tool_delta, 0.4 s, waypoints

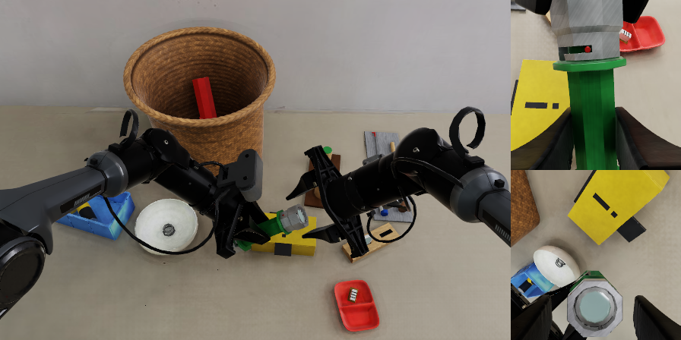R 75 558 361, -58 79 19, 39 48 -79, 55. L 11 605 360, 71 70 -11, -4 -12 -99, 26. Camera 723, 0 78 63, 100 0 0

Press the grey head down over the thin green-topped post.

R501499510500500500501 L500500500500500500474
